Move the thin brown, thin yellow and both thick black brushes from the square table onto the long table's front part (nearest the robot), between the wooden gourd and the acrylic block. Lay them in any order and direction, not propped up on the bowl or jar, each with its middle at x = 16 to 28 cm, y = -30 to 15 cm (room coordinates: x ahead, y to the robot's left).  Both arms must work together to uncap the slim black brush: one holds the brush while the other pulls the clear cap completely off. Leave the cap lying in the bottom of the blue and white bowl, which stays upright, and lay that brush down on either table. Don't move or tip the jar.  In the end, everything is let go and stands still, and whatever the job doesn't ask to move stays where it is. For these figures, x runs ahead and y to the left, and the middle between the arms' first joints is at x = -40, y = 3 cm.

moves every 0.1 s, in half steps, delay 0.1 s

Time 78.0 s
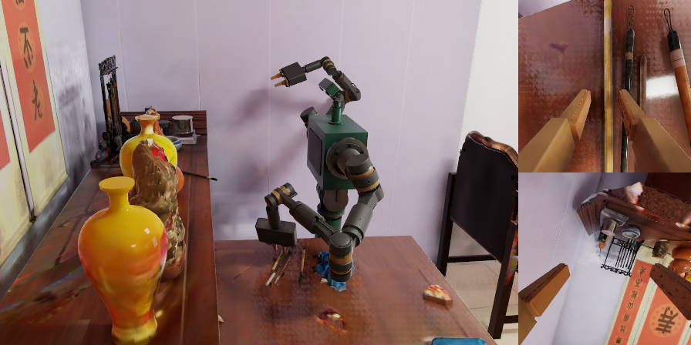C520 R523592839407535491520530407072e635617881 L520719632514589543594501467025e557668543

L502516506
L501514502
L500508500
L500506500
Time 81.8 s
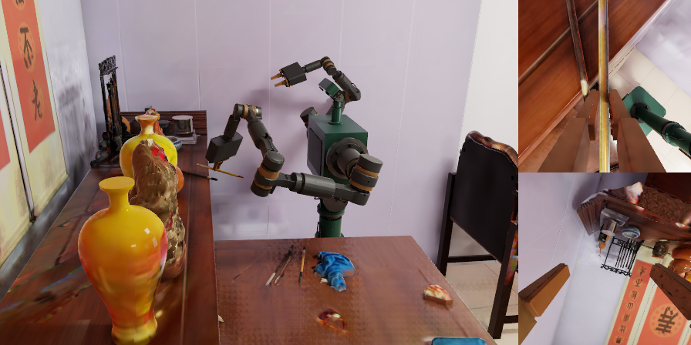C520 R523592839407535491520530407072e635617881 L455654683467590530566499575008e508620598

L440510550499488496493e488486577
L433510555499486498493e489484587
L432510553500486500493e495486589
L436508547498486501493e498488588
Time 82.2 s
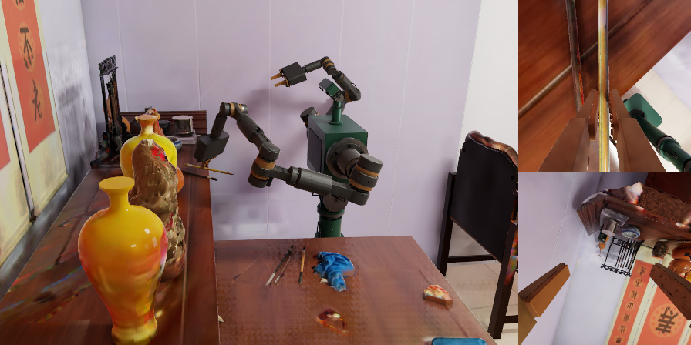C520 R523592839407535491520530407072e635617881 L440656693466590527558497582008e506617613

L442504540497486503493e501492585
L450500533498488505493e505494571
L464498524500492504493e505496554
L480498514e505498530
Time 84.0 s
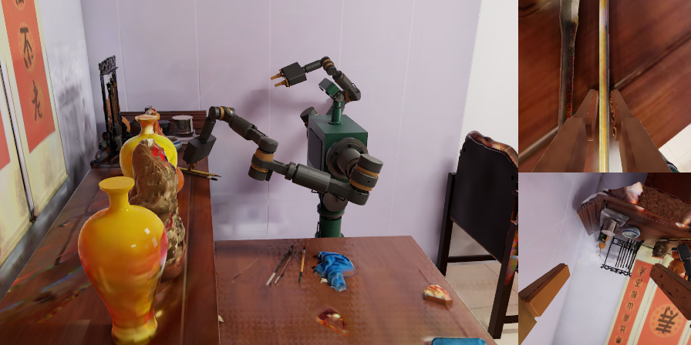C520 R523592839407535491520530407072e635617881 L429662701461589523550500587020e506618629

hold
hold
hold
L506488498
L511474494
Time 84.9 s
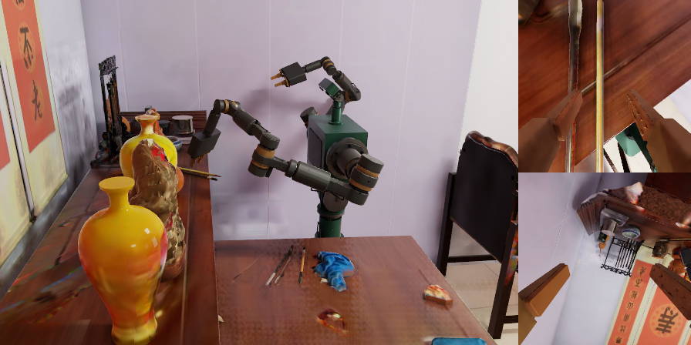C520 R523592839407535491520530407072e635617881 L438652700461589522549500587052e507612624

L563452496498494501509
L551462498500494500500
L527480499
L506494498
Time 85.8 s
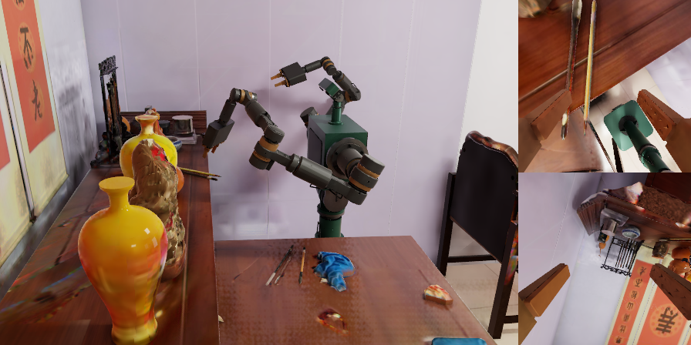C520 R523592839407535491520530407072e635617881 L448644697460589520545500589060e510606616

L496496431502502499500e504504435
L501496410502504499500e509506414
L505496392502504499500e514510399
L511500379503504497500e522516387
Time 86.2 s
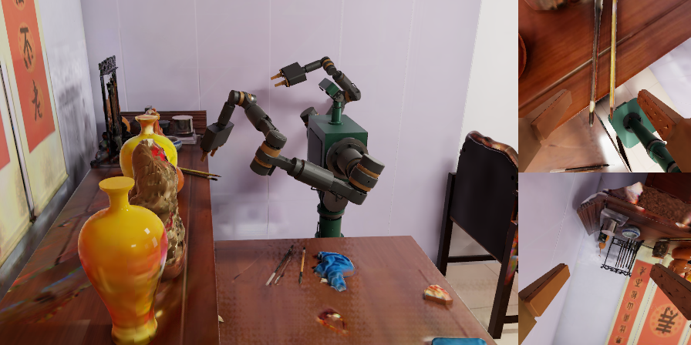C520 R523592839407535491520530407072e635617881 L449644680461589522548499588060e512607599

L519506367503504497500e534520379
L528510357502504499500e548526369
L542516353503506501500e562534366
L552522353503506501500e573540369
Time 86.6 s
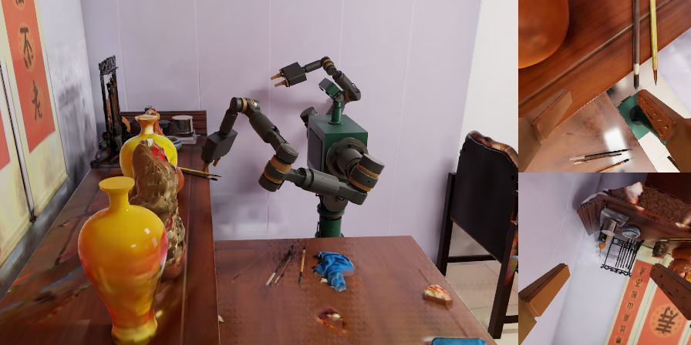C520 R523592839407535491520530407072e635617881 L455646651463589526552497585060e522613574

L564528355502504499500e587546376
L575534364502504499500e598550385
L585540373500504500500e608554394
L593544383500504500500e615556408
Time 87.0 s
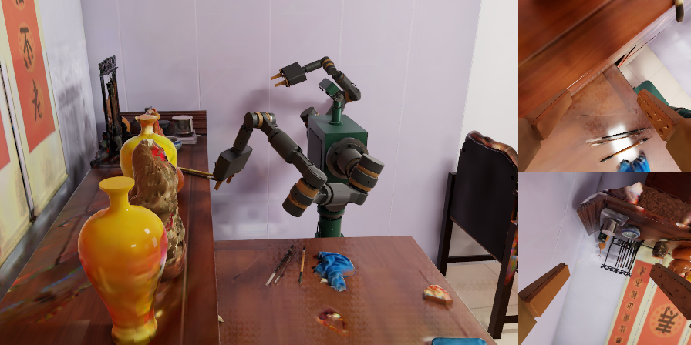C520 R523592839407535491520530407072e635617881 L471653622464589527556497583060e541623550

L596548396501502502500e620556422
L598548413498502501500e620556437
L595548427e614552452
L589544442500502500500e608548464
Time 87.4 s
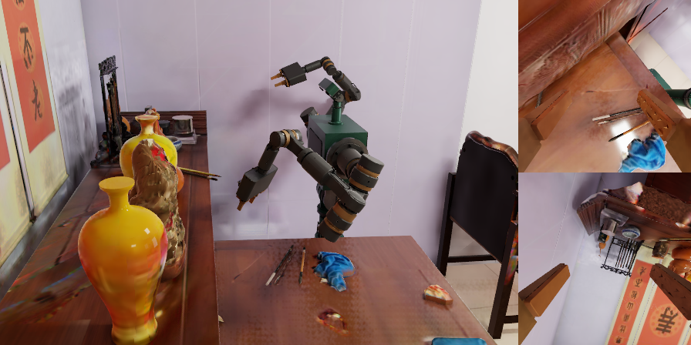C520 R523592839407535491520530407072e635617881 L492663604465589527558498581060e565634536

L583542453498502501500e602544475
L570536466e586538485
L557530477500502500500e569530492
L543522484e552522496
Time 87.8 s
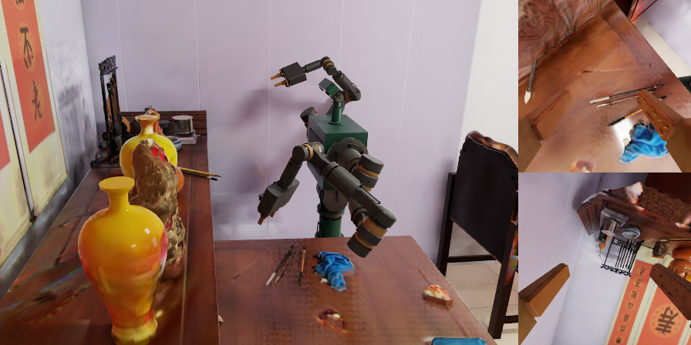C520 R523592839407535491520530407072e635617881 L507671596465590527560499580060e582641532

L524512489e529512498
L509504497e508504499
hold
hold
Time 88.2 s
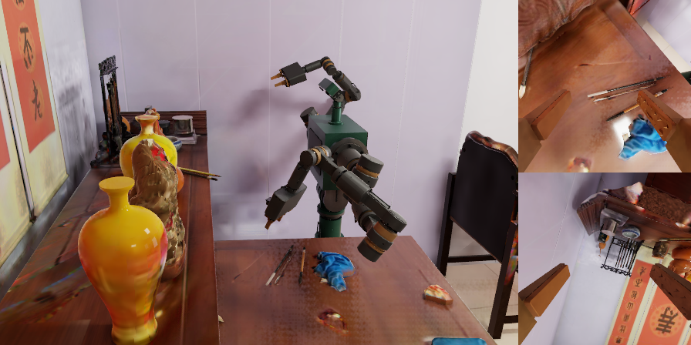C520 R523592839407535491520530407072e635617881 L510673595465590527560499580060e587644531

hold
hold
L492502501e498500501
L472510500511502500500e500504500
L448524491520502501500e509510501
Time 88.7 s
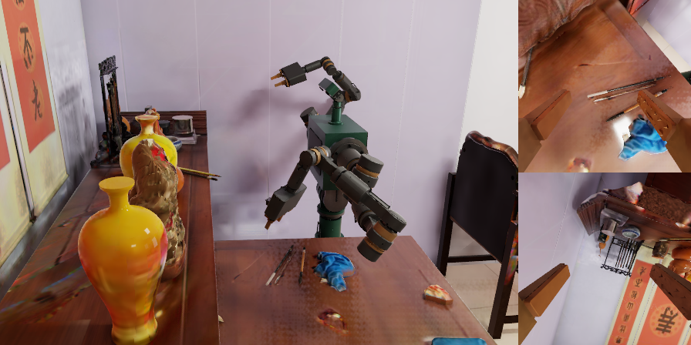C520 R523592839407535491520530407072e635617881 L508673596465588531561497579060e588644531

L426542474525496504500e513512500
L411560450526492507500e517512500
L406584418521486509500e520512501
L412604383510480511500e520510501
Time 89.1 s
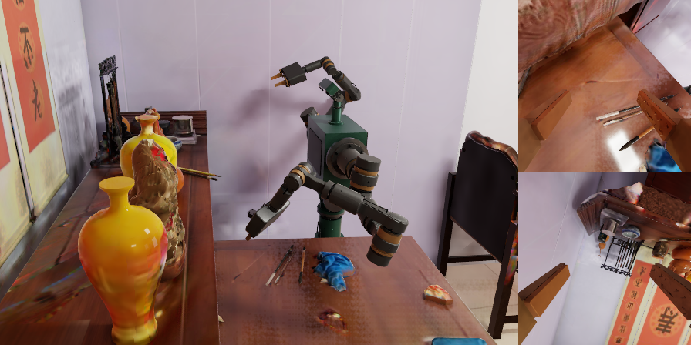C520 R523592839407535491520530407072e635617881 L488684586457579544558487580060e591646531

L432622357502478510500e520508501
L458626345493476509500e520506501
L482616353486478507500e520504501
L500592379485484506500e515502501
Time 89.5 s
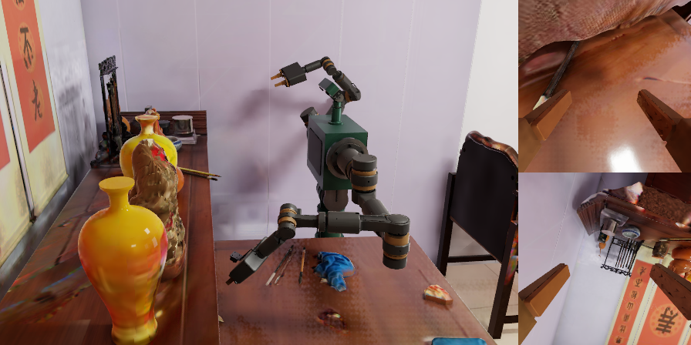C520 R523592839407535491520530407072e635617881 L477708555443575533545496589060e594648532

L506558423490490502500e509502501
L506524470e502500499
L502506495
hold
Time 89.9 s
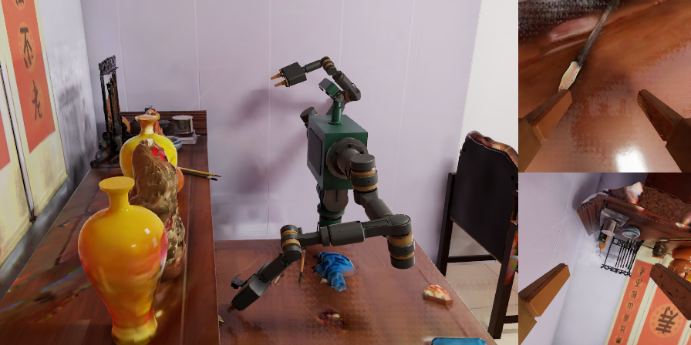C520 R523592839407535491520530407072e635617881 L478715544441577526541500591060e596648532

hold
hold
L489500500503500508500
L478500499505500513500
L475504496507500512500
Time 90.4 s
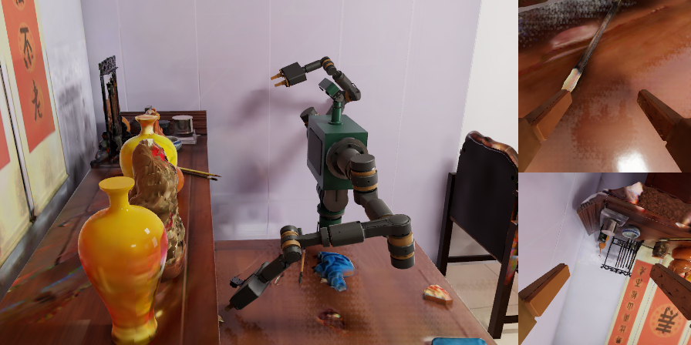C520 R523592839407535491520530407072e635617881 L475715545437573528541501591060e595648532

L473504497507500514500
L474504499507498512500
L476504498506498511500
L476506498504500511500
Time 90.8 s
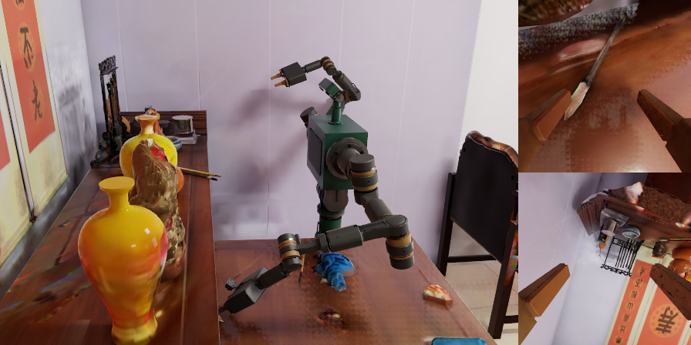C520 R523592839407535491520530407072e635617881 L469715544430564531541500591060e593648532

L475508496506500511500
L478512498505498509500
L478514498503498508500
L485520501
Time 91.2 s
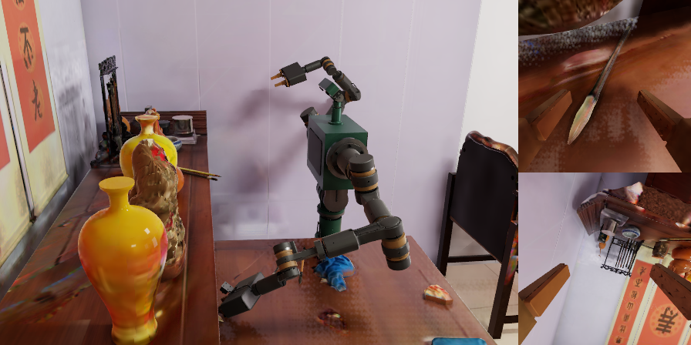C520 R523592839407535491520530407072e635617881 L464717543425558532540500592060e590650532

L492526501503500501500
L498522501
L500518500
L508510505499500496500
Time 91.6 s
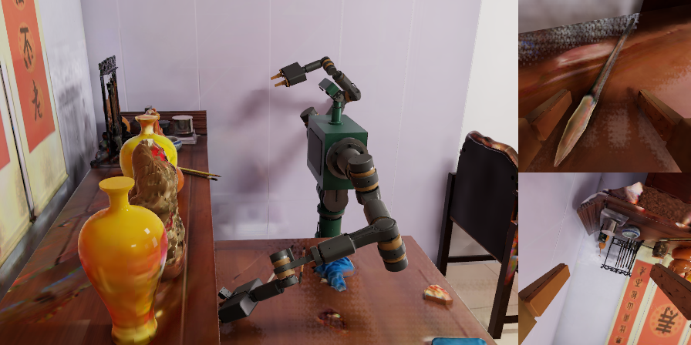C520 R523592839407535491520530407072e635617881 L463721543425557533540500592060e588651532

L517502513498500494500
L520500518497500492494
L519500516497498492494
L517500517497498492494
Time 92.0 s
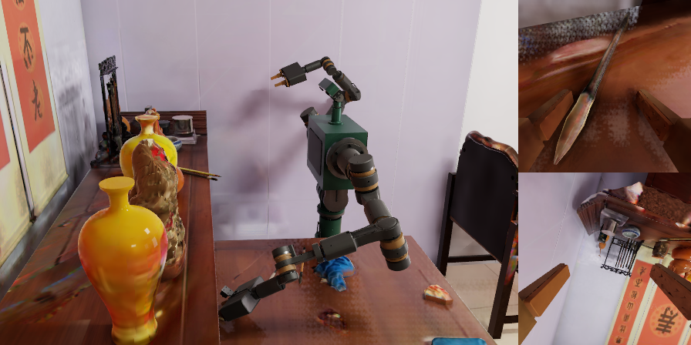C520 R523592839407535491520530407072e635617881 L466721546427561531539501592055e590650532

L518500519495498493500
L518498519496498495495
L518500521495498493500
L516500520497496492495
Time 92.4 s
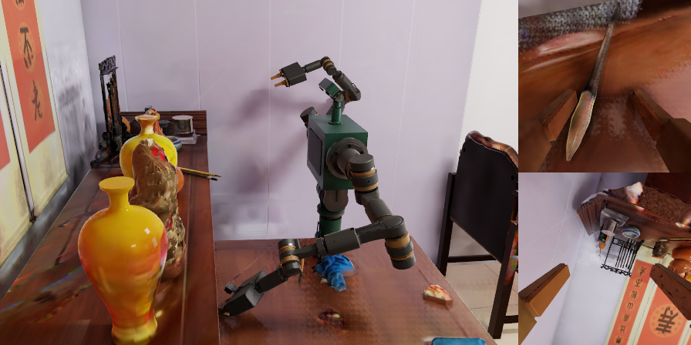C520 R523592839407535491520530407072e635617881 L470721550430566527537501593049e593649532

L515500522497498492500
L515502522497498492500
L515500522497496492500
L515500522497494492494
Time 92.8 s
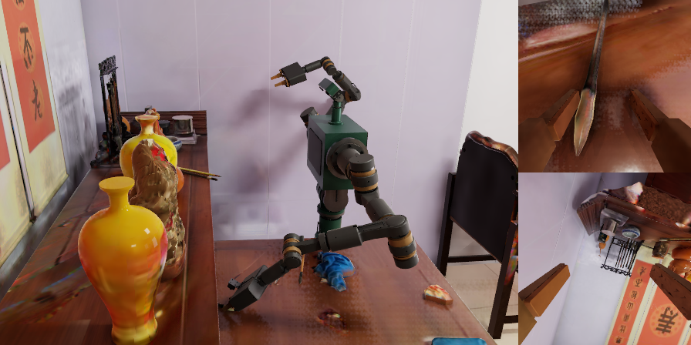C520 R523592839407535491520530407072e635617881 L473721554433571524535501594045e595648532

L513500523497496492494
L511500524497496492494
L511502524497494492500
L511502524497494492500
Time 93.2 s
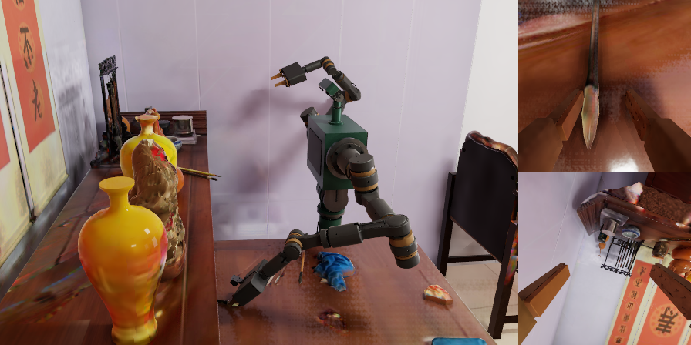C520 R523592839407535491520530407072e635617881 L476722558437575519530501595036e596648532

L508500523498494494500
L506500515
L499500515499498496495
L495500515497496492495
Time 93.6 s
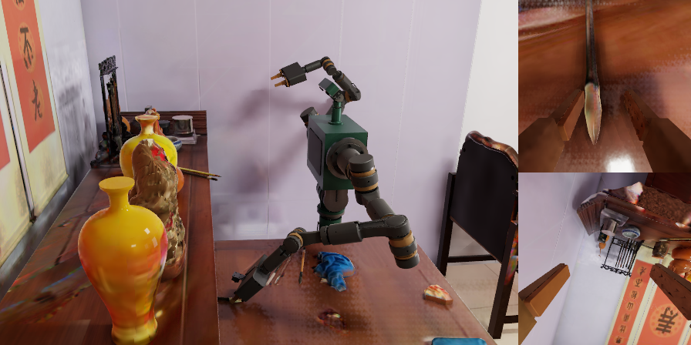C520 R523592839407535491520530407072e635617881 L477722562439577516527501596033e594648532

L494500513498496494500
L490500508
L487498505
L489500504501500497500
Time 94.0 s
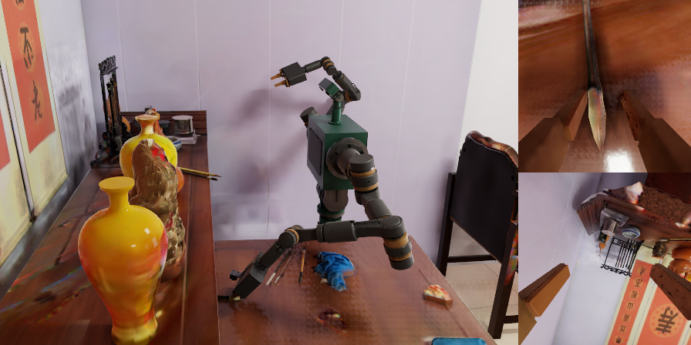C520 R523592839407535491520530407072e635617881 L475722564441579514526502597031e591649532

L489500504
L488500502
L490500502499500498500
L492500501
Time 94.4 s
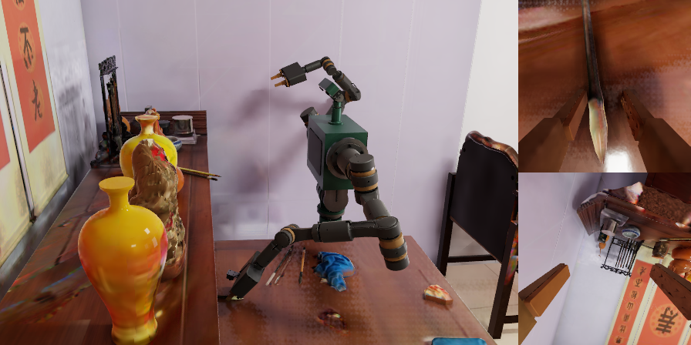C520 R523592839407535491520530407072e635617881 L473722564442580514525501597031e588650532

L492500503
L492500503
L494500502499500498500
L496500501
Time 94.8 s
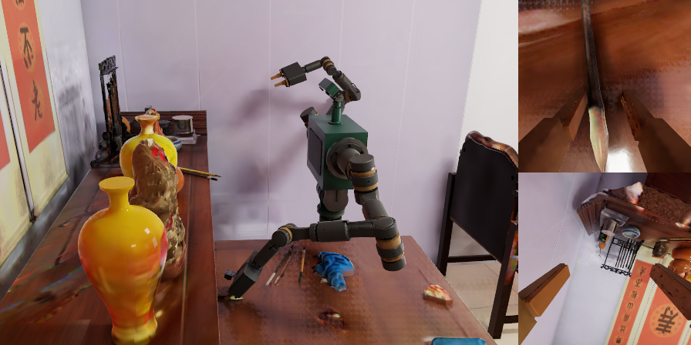C520 R523592839407535491520530407072e635617881 L472722565443581514525501597031e586650532

L494500502
L494502500
L496500500
L496500501
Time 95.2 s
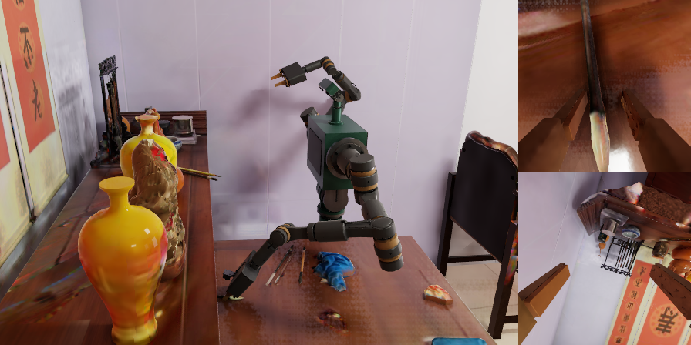C520 R523592839407535491520530407072e635617881 L471722565443581514525501597031e585650532

L494500502499500498500
L494500502
L494500502
L496500500
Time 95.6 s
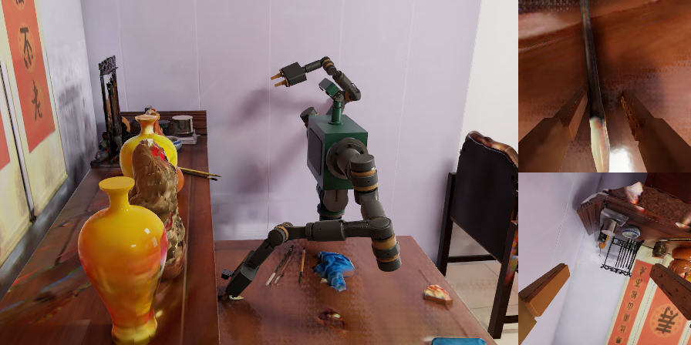C520 R523592839407535491520530407072e635617881 L470722565443581514525501597031e584650532

L496500500
L496500501
L496502501
hold
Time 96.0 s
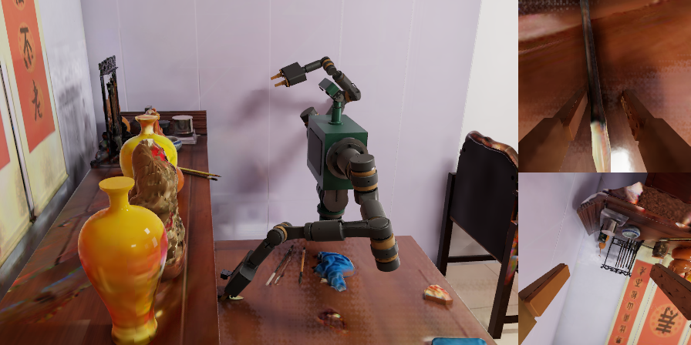C520 R523592839407535491520530407072e635617881 L469722565443581514525501597031e583650532

hold
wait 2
L495498498499500498492
L492496496499500498492
L493496498500500500474
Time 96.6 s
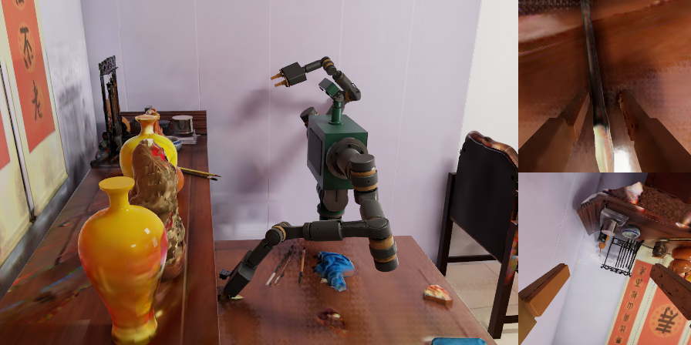C520 R523592839407535491520530407072e635617881 L468722565444582514525501597023e582650532

L498498501500500500478
L500500500500500500487
L500500500500500500487
L500500500500500500487
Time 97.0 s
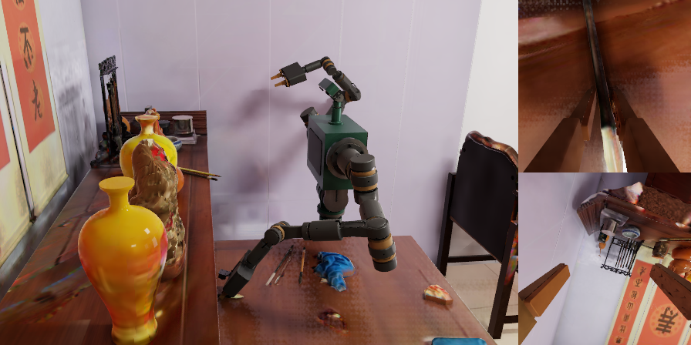C520 R523592839407535491520530407072e635617881 L468722565444582514525501597014e583650532

L513490501
L527482503
L544468503498500494490
L559460504497500486490
L572446505494502479490
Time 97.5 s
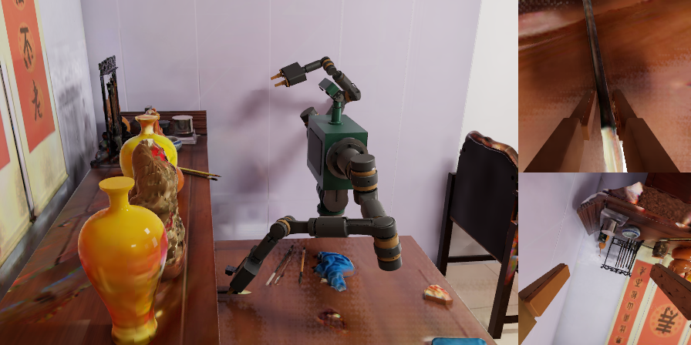C520 R523592839407535491520530407072e635617881 L477716566449585513525501597014e586649532

L581436506492502471490
L580430509491502469490
L579430511490504467490
L574426511492508477490
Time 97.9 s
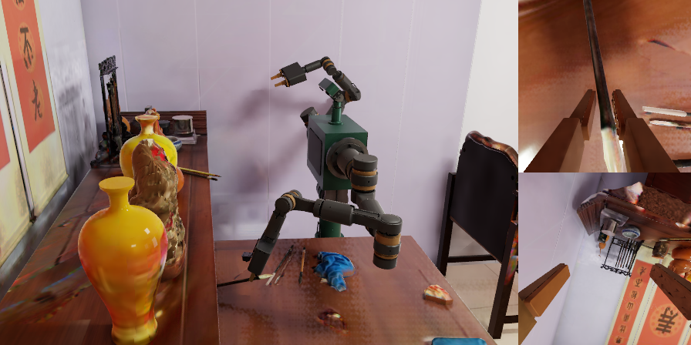C520 R523592839407535491520530407072e635617881 L497704567473596507528501596014e588647532

L571424512496510489490
L571422514498510494490
L569418515500510500490
L562414518503510508490
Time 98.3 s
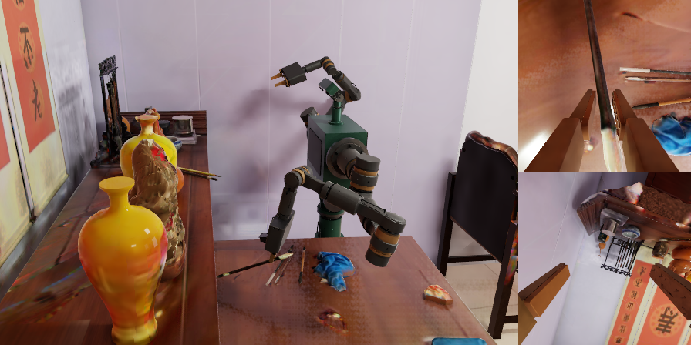C520 R523592839407535491520530407072e635617881 L513687570480598507535501594014e590646531

L554410520505510513490
L541404530508510521490
L526400537510508526490
L507402547510508528490
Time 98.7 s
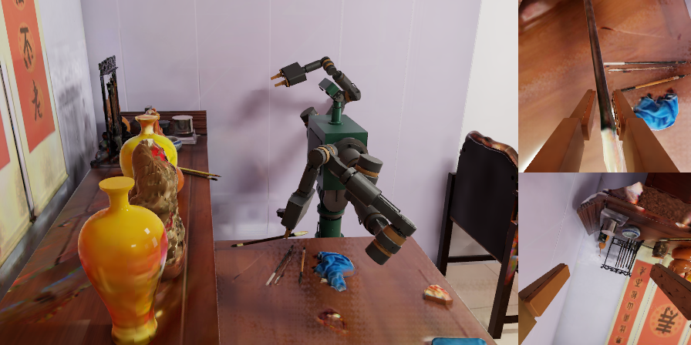C520 R523592839407535491520530407072e635617881 L522668577468594514542500591014e593646531

L492404554512508527490
L474412563511508524490
L461420568510510522490
L465440562508510516490
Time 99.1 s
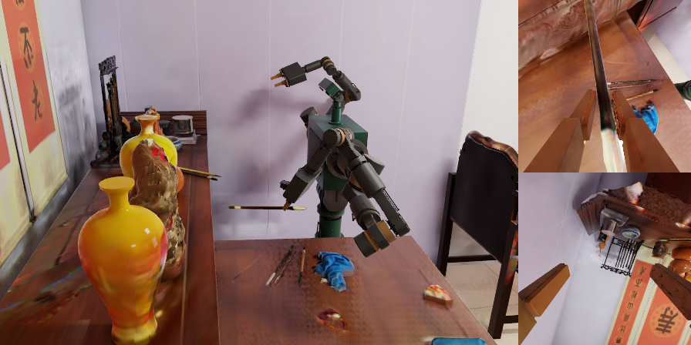C520 R523592839407535491520530407072e635617881 L517649589453585524547501588014e587643531

L469456550506508511490
L484478527502504506490
L496494508
hold
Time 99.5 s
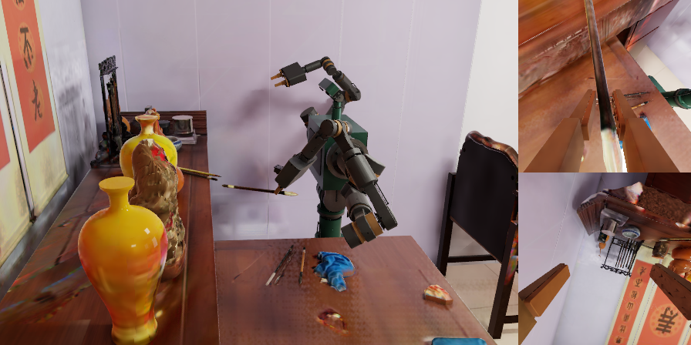C520 R523592839407535491520530407072e635617881 L514644596450582528550501586014e580639532

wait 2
L495498504e494496500
L482492520504504499490e478486504
L461486540507508495490e456472508
L443482559508510493490e435458515
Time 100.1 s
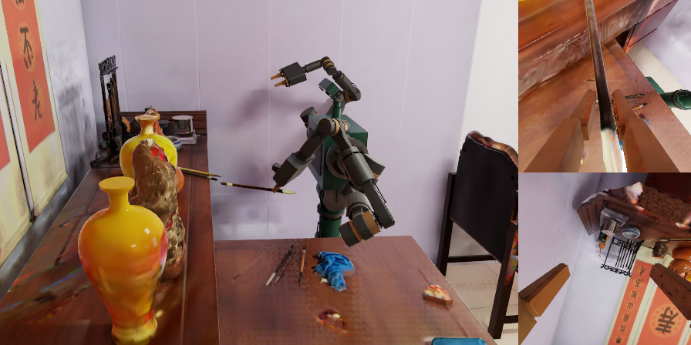C520 R523592839407535491520530407072e635617881 L510642600452582532553498585014e574636533

L431478579508512493490e419448523
L418478596510512492490e407440536
L408482615509512490490e397432551
L402488628507510489490e390426566
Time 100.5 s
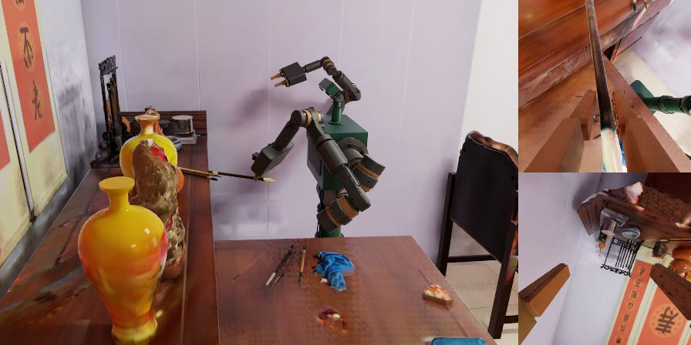C520 R523592839407535491520530407072e635617881 L495638617459582541558490580014e559626539

L400498639505508490490e389426581
L400508650502506493490e391428598
L401520654498504494490e399430614
L405532654e408436626
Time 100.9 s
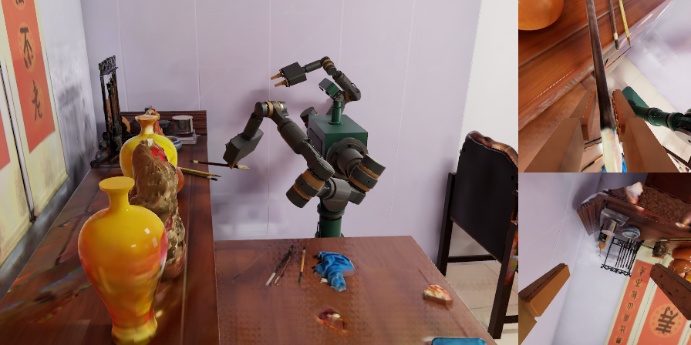C520 R523592839407535491520530407072e635617881 L470638651466582545561483577014e535610560

L410540650494500500490e421444633
L418546643491498503490e432452640
L426548634489500506490e447460639
L436546622491500510490e460470630
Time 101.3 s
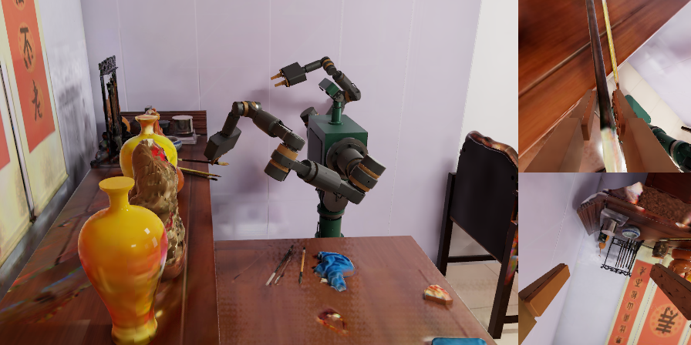C520 R523592839407535491520530407072e635617881 L452647681464584541561488578014e520599587

L446542607490500512490e471480619
L457538591490502512490e481486605
L467530574493502511490e489492585
L478520551495500508490e495496562
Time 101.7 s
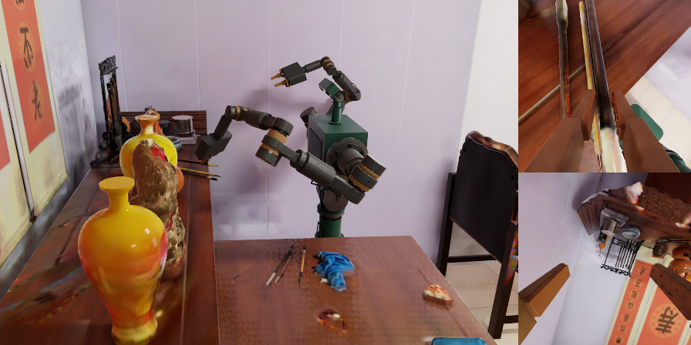C520 R523592839407535491520530407072e635617881 L442655701457583537562497578014e515596608

L487512528e497498537
L496506512e499500515
hold
hold
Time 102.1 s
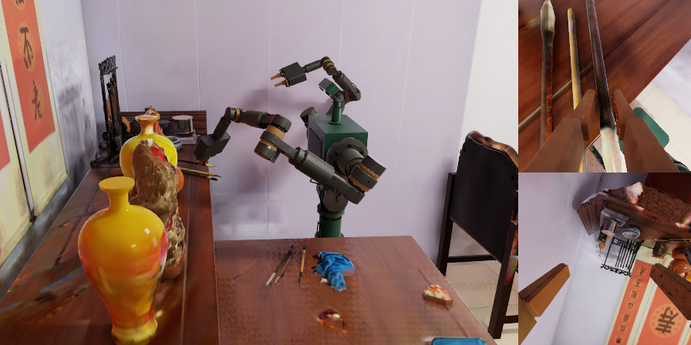C520 R523592839407535491520530407072e635617881 L440656704455582535562500579014e515595614

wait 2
L496506501
L492514503
L493518505
L493520505
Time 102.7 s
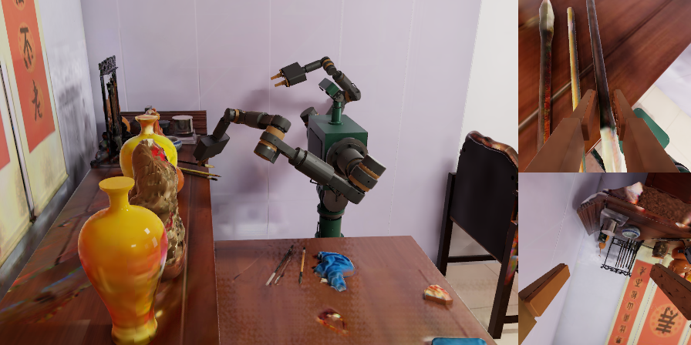C520 R523592839407535491520530407072e635617881 L439658705455582535562500579014e514596615

L495516504
L497514503
L498510501
L500506500
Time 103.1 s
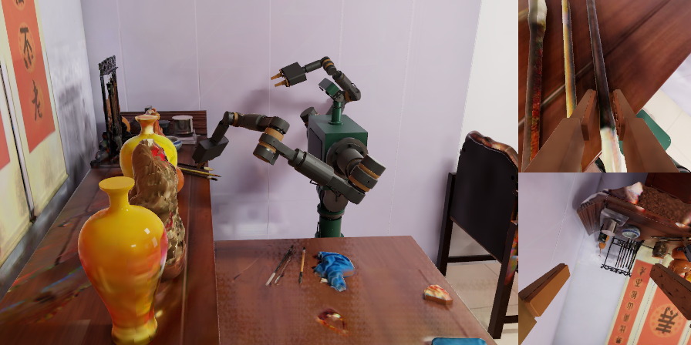C520 R523592839407535491520530407072e635617881 L438661705455582535562500579014e513597616

L500502500500500500514
L500502500500500500512
L500502500500500500510
hold
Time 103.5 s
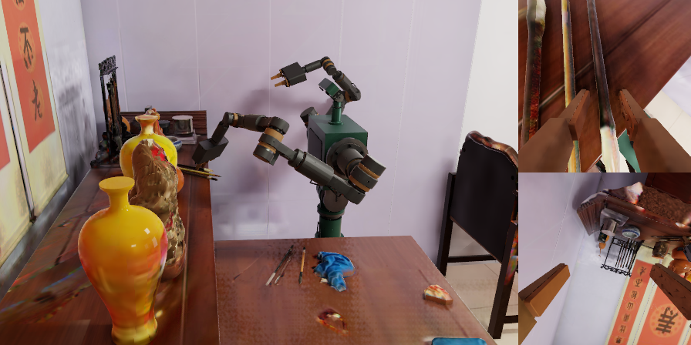C520 R523592839407535491520530407072e635617881 L438661706455582535562500579026e513597615

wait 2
L507486495
L512472491
L526458478500500500494
L539450467500500500494
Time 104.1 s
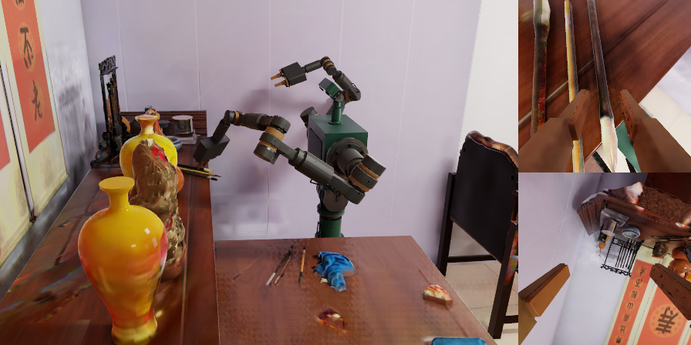C520 R523592839407535491520530407072e635617881 L441657703455582535562500579023e515595611

L552440455501516502500
L564436447501532502500
L566436442502536499500
L566438442502536499500
